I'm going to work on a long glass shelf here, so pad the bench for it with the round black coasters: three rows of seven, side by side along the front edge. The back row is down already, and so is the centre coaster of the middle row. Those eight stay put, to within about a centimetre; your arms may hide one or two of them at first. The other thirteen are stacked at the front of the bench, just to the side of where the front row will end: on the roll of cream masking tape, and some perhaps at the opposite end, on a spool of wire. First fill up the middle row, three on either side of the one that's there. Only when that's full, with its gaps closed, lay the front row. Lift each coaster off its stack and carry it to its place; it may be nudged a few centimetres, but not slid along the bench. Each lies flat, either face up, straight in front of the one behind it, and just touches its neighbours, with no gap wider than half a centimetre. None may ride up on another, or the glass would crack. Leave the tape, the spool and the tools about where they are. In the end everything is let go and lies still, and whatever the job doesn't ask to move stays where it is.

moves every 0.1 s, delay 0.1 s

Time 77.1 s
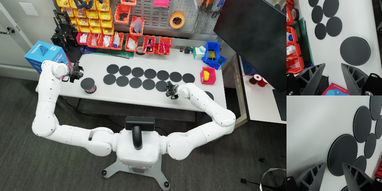C561 R557795430463580548452440564031e616709327 L396747432519585550470553421031e385704317

R519471502500501500500
R527473504500502499500
R531475505500503499500
R532480504497504499500
R535483504495506498500
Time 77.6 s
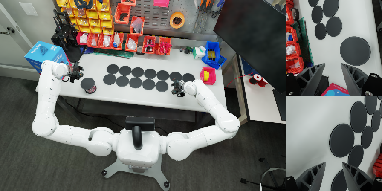C561 R570785428466583545453444568031e618708322 L396747432519585550470553421031e385704317

R535484505494507497500
R534485504493508496500
R535487504493509495500
R536488504492510495500
R536489504491510495500e487482515
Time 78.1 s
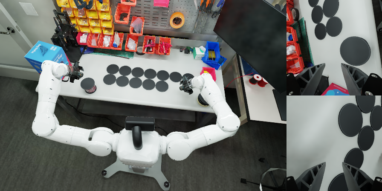C561 R588781428478591536461458582031e616704324 L396747432519585550470553421031e385704317

R536490504490510495500e485481518
R538492503490510494500
R538494503490510494500
R537496502490510495500
R537497502492509496500
